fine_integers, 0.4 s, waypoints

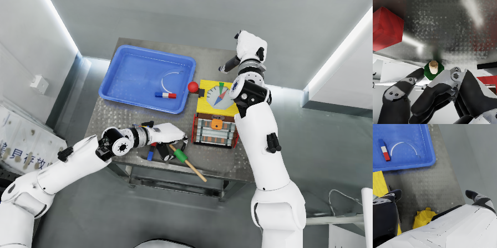R 718 -71 233, 43 44 -79, 90 -26 34, 95, tips -4 72 216, -2 185 205, -15 117 145, -33 120 143, -51 125 142. L 448 31 17, -47 -65 -60, 82 -57 -2, 25, tips 86 102 176, 87 158 181, 74 120 126, 90 120 117, 107 125 111. Camera 220 -48 799, 40 9 -91, 21 -98 0
71766,-7109,23305,-22346,-18654,-9929,9465,-432,7152,21583,-223,18548,20537,-1536,11678,14530,-3313,12004,14322,-5074,12472,14247,44814,3068,1711,22068,11677,-11230,2501,8620,10169,17639,8734,15756,18116,7425,11994,12604,8969,12045,11712,10735,12462,11067

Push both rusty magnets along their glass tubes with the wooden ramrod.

72217,-11868,23377,-22384,-18585,-9967,10065,-434,7175,21586,-234,18476,20552,-1536,11678,14530,-3312,12004,14321,-5074,12472,14247,45433,8613,5017,20701,11624,-9071,0,8620,10168,17639,8734,15756,18116,7424,11994,12604,8969,12045,11712,10735,12462,11067
